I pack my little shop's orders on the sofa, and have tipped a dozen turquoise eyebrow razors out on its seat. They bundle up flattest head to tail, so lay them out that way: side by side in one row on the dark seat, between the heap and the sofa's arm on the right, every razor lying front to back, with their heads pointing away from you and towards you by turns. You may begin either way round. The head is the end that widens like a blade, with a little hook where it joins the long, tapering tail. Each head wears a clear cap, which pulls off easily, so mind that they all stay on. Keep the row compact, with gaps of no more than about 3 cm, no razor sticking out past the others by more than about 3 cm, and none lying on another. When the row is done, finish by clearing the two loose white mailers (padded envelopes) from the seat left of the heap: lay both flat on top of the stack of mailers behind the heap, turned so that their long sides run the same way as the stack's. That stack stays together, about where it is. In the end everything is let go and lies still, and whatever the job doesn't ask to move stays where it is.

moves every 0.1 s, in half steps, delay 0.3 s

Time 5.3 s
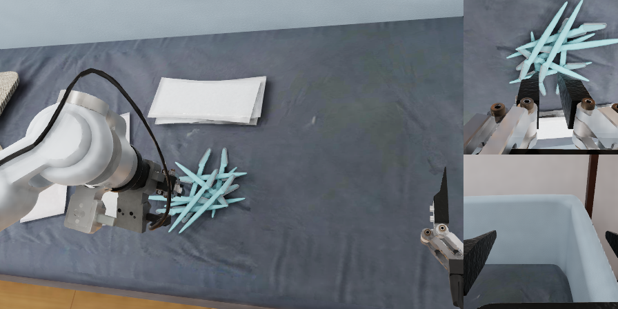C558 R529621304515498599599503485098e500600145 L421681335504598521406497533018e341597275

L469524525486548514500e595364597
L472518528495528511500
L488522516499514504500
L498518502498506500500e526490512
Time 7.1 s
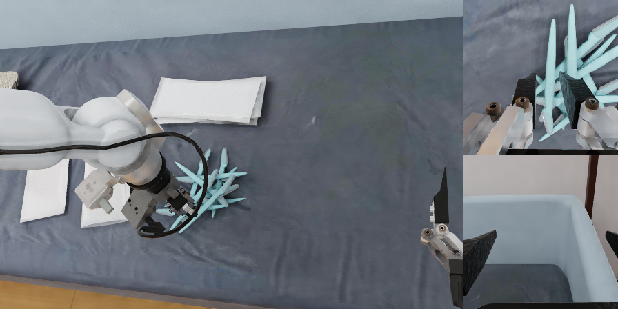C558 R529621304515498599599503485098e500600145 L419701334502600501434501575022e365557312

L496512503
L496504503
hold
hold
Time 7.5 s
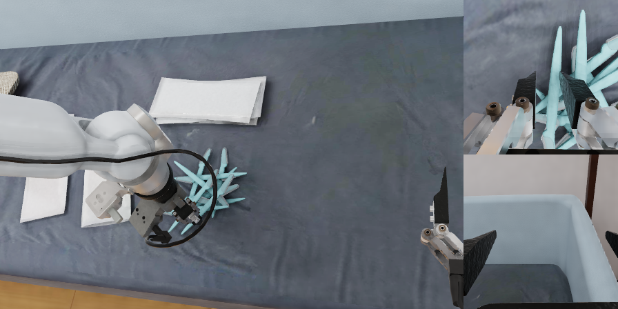C558 R529621304515498599599503485098e500600145 L418709333501600500434500575022e371560314

hold
hold
hold
hold
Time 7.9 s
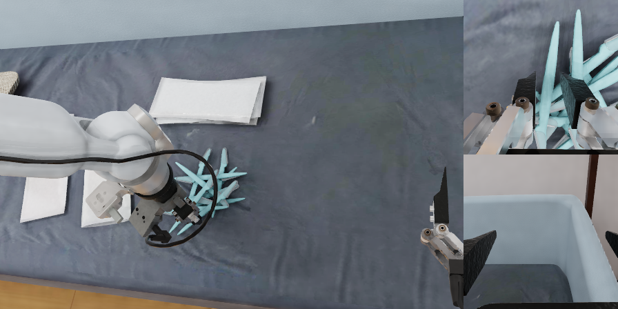C558 R529621304515498599599503485098e500600145 L418709333501600500434500575022e371560314

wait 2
L500500500500502500478
L500502500500502500478
L500502500500500500487
L500500500500500500491e515492506
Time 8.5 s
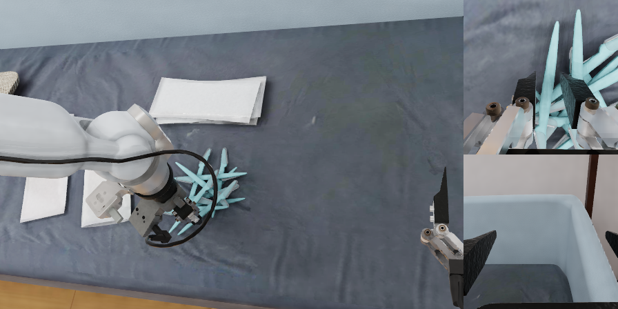C558 R529621304515498599599503485098e500600145 L418709333501600500434500576017e371560314

L504478499500500500491e511472508
L504454501500500500491
L520430499499490496491
L531418493497482494491
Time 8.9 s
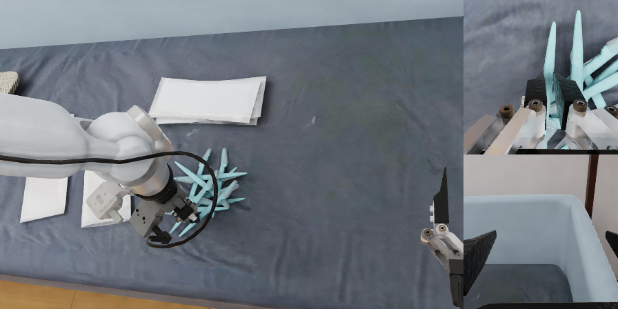C558 R529621304515498599599503485098e500600145 L418710333501600500434501575009e372559314

L559420491496472488491e490446501
L575430489496464484491e498458502
L575452489494464485491
L575470487494464485491
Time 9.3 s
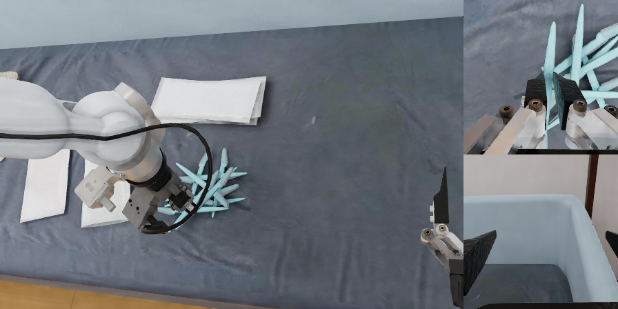C558 R529621304515498599599503485098e500600145 L421697333502600500429502571009e369550315

L561484489494468489491
L550494485493476491491
L529498492495488495491
L510502499
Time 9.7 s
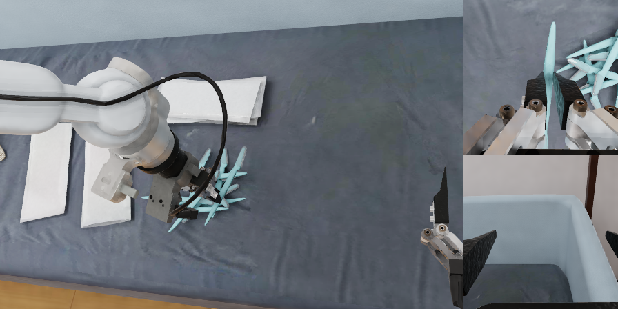C558 R529621304515498599599503485098e500600145 L438686331514599498413514547009e369546315

hold
hold
hold
hold
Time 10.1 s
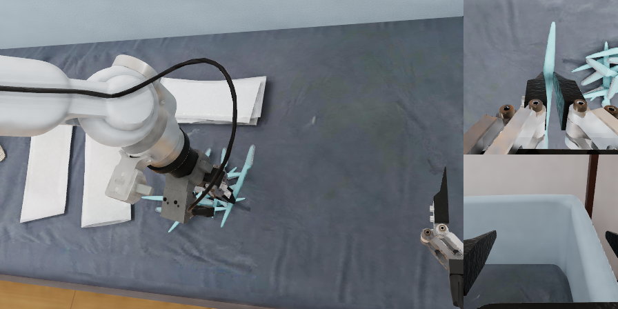C558 R529621304515498599599503485098e500600145 L443686330518598497410518539009e370548315

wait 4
L523502491499496496491
L546504481499494494491
L576506465497492490491
L595510456494490489491
L608516450494490487491
L614520451494490485491e538566497
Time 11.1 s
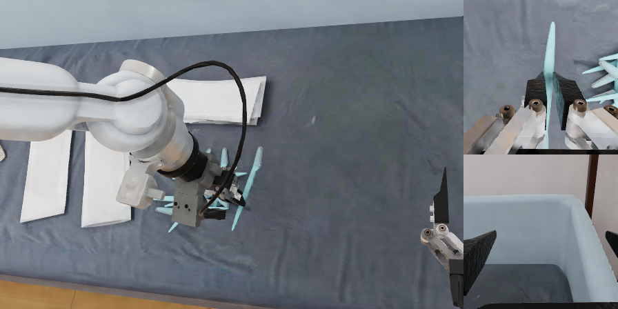C558 R529621304515498599599503485098e500600145 L449687327521598497409521535009e372550315

L616526449494488485491e539578492
L616532449492488485491
L610538450492490487491
L603542457494490489492
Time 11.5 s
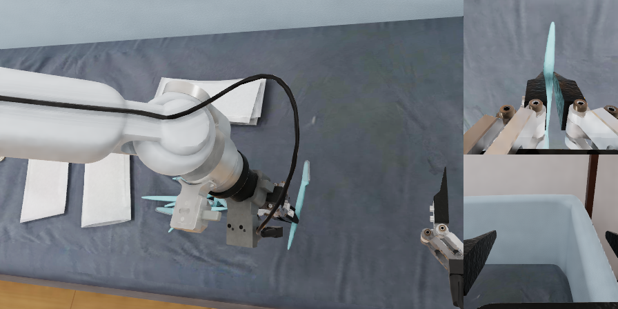C558 R529621304515498599599503485098e500600145 L468689319529595495409530528009e379558316

L584548464495490491492e538584470
L568552470495492491492e529586463
L542554480495494495492
L525552488
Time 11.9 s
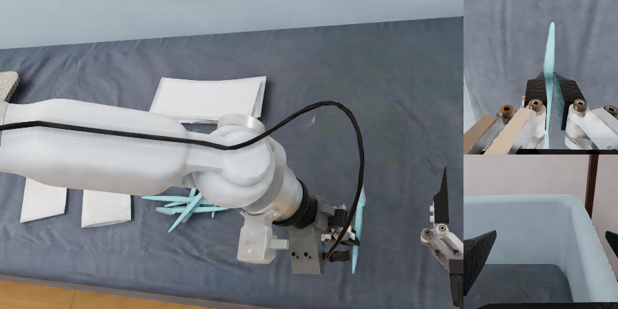C558 R529621304515498599599503485098e500600145 L492698309540592494410540518009e391574313

L510542499
L502534498e501540476
L498518500e491530483
L500506500
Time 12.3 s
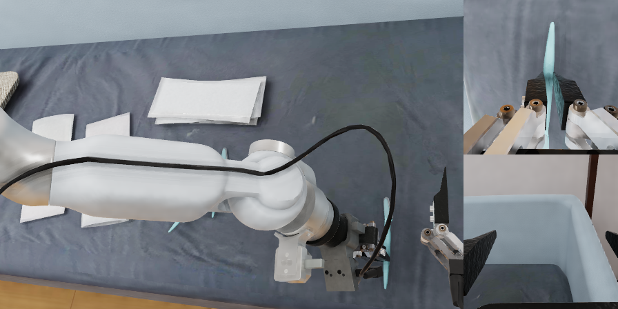C558 R529621304515498599599503485098e500600145 L500708306543590493411544514009e396586307

L497500507
L499500504
hold
hold
